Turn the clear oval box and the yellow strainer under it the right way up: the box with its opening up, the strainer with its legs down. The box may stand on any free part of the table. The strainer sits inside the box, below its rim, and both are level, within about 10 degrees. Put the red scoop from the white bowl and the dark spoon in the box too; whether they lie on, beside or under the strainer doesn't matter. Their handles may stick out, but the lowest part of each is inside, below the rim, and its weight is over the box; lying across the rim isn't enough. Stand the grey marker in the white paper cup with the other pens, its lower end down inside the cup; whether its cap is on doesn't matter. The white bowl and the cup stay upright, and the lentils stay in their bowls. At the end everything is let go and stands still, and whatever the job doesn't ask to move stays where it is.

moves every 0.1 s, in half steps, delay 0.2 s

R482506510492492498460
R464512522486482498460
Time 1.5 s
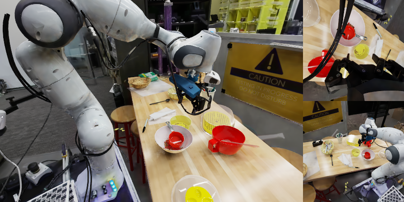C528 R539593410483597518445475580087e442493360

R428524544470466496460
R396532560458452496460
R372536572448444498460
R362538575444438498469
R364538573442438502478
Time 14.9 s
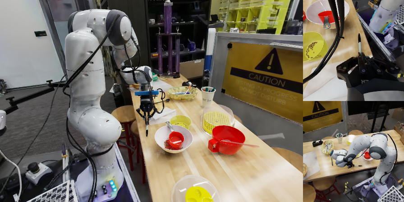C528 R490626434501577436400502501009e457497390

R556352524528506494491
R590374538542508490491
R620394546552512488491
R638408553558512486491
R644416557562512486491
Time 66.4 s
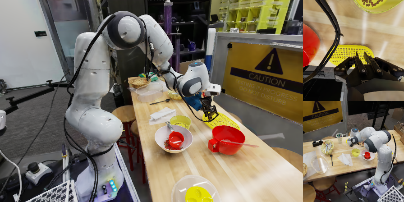C528 R581627440531594510468501595028e475503392

R498510502
R498504502
R498500504
R498500504504502498472
R498500504504502498472
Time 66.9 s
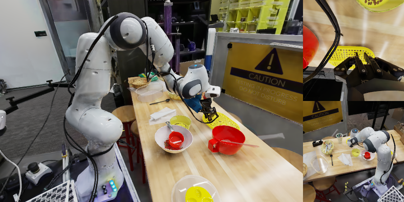C528 R581629440532594509468501595028e476503393

R496502502502502500475
R496502500502500500484
R496504498500500500493
R496504498500500500494
R496504498500500500494
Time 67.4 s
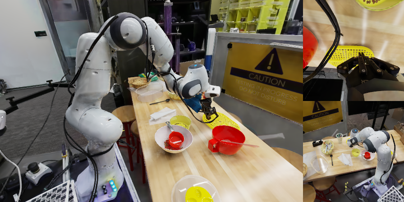C528 R581629440532594510469500595006e476503393

R496504498500500500494
R496504498
R494504498
R494504498
R494502498
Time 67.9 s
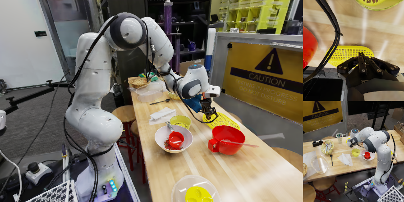C528 R581629441533594511468500595006e475503392

R494502498
R494502498
R494502498
R494502498
R494502496
R494502496
R494502496
R494502498
R494478498
R494454498
R494412498
R494372496
R484344500502502506494
R476330504504504510494
R440342524514512524494
